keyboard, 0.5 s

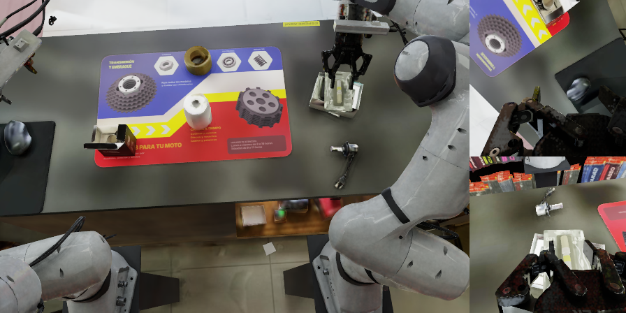R 302 954 555, -7 62 -78, -100 0 9, 50. L -512 770 448, 0 100 1, -49 1 -87, 88. Camera 1054, -1 94 33, 100 1 0

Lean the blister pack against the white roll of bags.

R> f15 s1
